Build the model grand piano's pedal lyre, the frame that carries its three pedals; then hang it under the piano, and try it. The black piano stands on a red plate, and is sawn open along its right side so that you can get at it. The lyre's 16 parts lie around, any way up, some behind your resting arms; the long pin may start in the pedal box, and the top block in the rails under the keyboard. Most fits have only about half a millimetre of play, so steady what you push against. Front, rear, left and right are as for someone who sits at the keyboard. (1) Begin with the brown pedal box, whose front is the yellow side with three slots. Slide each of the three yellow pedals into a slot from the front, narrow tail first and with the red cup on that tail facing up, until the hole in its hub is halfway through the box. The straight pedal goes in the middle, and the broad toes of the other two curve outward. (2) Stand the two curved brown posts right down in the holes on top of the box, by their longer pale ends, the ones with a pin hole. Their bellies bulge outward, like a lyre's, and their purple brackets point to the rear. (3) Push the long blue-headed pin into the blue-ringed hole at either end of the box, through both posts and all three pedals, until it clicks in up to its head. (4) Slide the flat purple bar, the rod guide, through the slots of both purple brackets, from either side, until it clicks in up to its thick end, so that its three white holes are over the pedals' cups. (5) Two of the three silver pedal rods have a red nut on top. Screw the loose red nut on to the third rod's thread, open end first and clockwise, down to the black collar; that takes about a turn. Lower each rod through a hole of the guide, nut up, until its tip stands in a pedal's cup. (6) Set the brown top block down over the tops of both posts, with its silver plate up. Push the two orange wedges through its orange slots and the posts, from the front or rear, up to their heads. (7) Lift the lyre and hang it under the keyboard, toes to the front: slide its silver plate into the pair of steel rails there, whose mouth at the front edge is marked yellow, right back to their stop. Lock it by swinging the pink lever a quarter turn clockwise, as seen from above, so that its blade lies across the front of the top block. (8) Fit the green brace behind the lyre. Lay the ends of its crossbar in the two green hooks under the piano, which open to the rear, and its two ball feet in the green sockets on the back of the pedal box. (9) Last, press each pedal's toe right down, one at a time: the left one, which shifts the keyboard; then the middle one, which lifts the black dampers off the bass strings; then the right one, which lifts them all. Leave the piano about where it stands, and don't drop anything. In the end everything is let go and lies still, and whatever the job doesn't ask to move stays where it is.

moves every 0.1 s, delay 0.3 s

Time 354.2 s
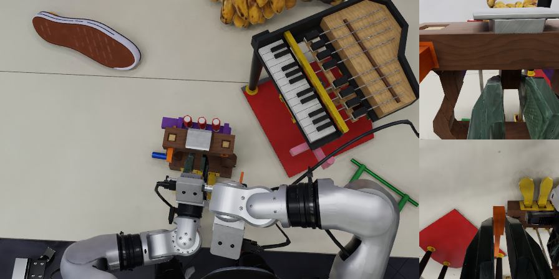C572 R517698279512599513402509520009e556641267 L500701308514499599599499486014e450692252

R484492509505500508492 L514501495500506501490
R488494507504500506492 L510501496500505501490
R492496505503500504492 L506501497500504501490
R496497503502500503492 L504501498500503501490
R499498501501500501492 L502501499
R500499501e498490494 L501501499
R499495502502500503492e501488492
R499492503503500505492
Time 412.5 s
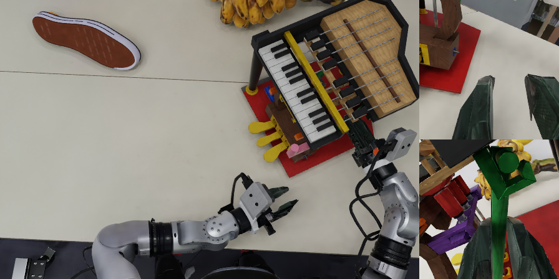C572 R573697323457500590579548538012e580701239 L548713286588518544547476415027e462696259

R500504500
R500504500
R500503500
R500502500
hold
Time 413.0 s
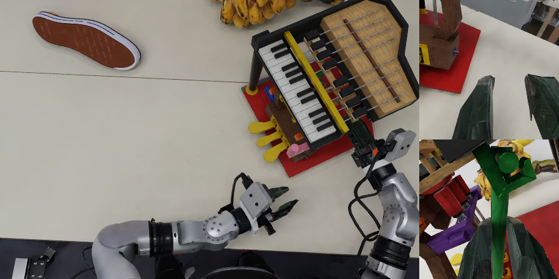C572 R573697323457499591579548538012e579702239 L548713286588518544547476415027e462696259

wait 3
R500500500500500500514
R500500500500500500514
R500500500500500500511 L491498512499499506473
L481497523498498511473
L481497524497498511487
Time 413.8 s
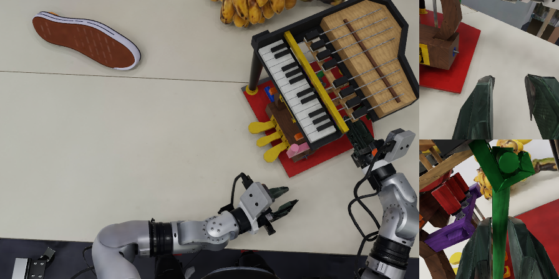C572 R573698323457499590579548538018e579702239 L548713286588518544547476415027e462695259

R506501489 L481499526497497511500
R512501478 L480499531497497513500
R511497478 L481499529497497512500
R512491478503497500500 L482502530496496512500
R515494475502496501500 L481504534496496513500
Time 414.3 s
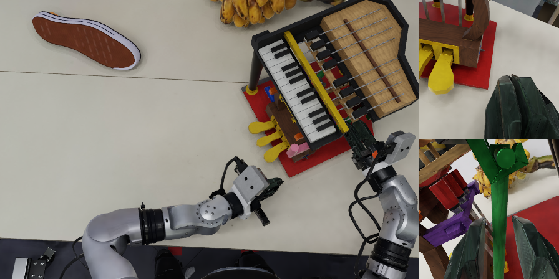C572 R575700321458501591579548537025e580702237 L542712295584531545552483416000e460688263

R515496478501497501500 L482502532497496511500
R515496479501497501521 L483504532497496511500
R517497479501497501521 L485505531498496511500
R518498479501497500512 L485505533498495511500
R512497488 L488504522498496507500
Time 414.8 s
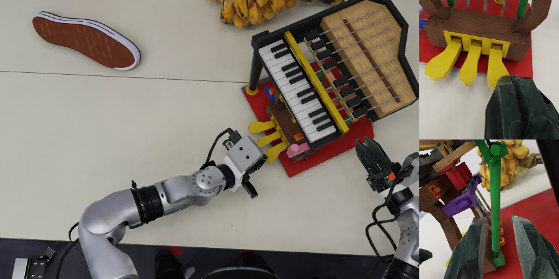C572 R580699310453500588578548541033e583700229 L534714308574549546557490418000e461679267

R511497490501498500500 L490503519498497505500
R511498490501498500500 L493502518499498505500
R513500490500498500500 L493502520500497505500
R511500492 L492501518501497505500
R510500493500499500500 L492500516501497504500
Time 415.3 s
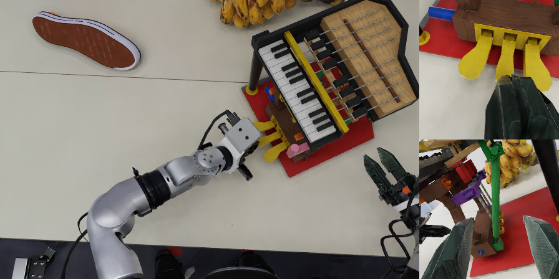C572 R584699304449500586575548545045e586698226 L531717316567558546560495420000e465676270

R509500493 L494499515501498504500
R510500493500499499500 L494498514501498503500
R509500494 L494498514501498503500
R509500494500499499500 L494498513501498503500
R506500496 L496497510501498502500
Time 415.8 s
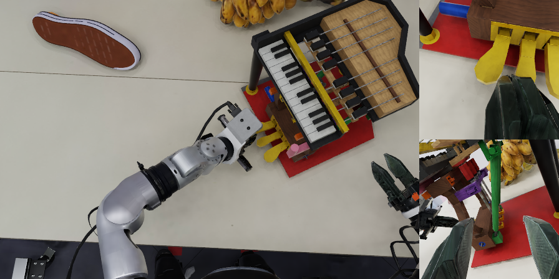C572 R587699301446499584573549548045e587696225 L530719321563563546561498421000e469675271

R505500497 L495496508
R503500499 L496495506
R503500499 L497495506
R503500499 L497495506
R503499499 L497495506
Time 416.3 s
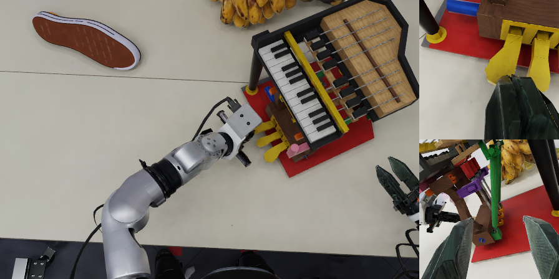C572 R589699300444499583573548549045e588695225 L529720323561564547562499421000e471674272

R502499499 L498496504
R502500499 L499497502
L499498502
hold
hold
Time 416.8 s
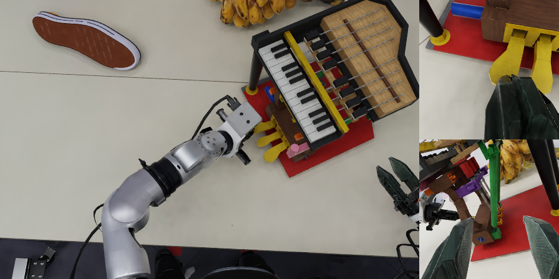C572 R590699299445500583573548549045e588695225 L529719324560564548562500422000e471674272

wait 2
L500504500
L500508500
L502513501
L503516501
L503516501
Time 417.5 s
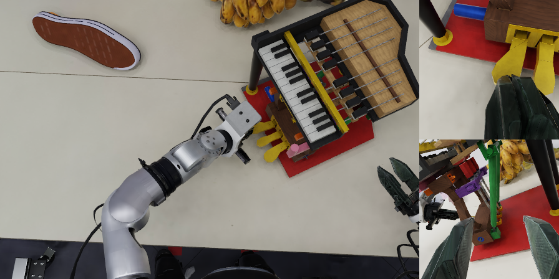C572 R590699299445500583573548549045e588695225 L529719325560564548563500422000e471674272

L500511501
L500510500
L501511499
L501513499
L501513499
